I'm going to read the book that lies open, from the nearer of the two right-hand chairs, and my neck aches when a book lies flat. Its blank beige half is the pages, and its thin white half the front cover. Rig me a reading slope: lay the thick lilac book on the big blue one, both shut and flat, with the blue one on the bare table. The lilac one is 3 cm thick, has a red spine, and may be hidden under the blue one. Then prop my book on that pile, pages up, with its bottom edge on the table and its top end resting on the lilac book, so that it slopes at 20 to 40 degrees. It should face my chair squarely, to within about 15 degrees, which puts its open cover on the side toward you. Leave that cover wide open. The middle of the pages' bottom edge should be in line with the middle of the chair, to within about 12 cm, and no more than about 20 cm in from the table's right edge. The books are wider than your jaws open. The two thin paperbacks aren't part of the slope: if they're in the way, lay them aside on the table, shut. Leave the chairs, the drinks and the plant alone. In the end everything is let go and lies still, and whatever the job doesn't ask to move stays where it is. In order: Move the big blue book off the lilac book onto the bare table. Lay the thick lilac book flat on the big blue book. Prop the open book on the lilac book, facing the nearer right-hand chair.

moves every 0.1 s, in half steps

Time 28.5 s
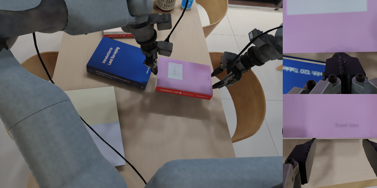C558 R583661367456590502511503599056e675563301 L531660373532595497492500400000e453554310

R399478537503492506500 L451484521499500494500
R395482538501490506500 L447488522498498496500
R395482538501492506500e424474568 L449488524500498496500
R393480540501492508500e420476563 L449488526501498494500
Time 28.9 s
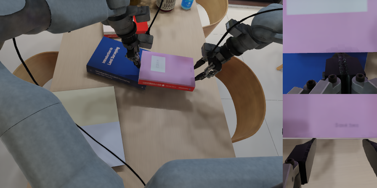C558 R567661375456590500507503600056e661559315 L514660379531595498496499400000e448555307

R393482538501490506500 L451486524499500492500e475522489
R393482538501492506500 L451488526499500494500e479526493
R391480538501492508500 L452490529501498494500
R391480538501492508500 L452488531501498494500
